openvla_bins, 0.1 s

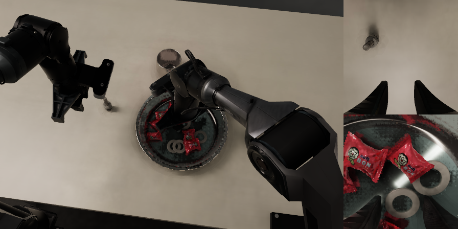R 33 18 792, 0 42 91, 81 -53 24, 43. L -207 -31 686, 0 43 90, -17 89 -42, 27. Camera 741, 0 -42 -91

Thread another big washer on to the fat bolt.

128 128 128 128 128 128 109 128 128 128 128 128 128 68
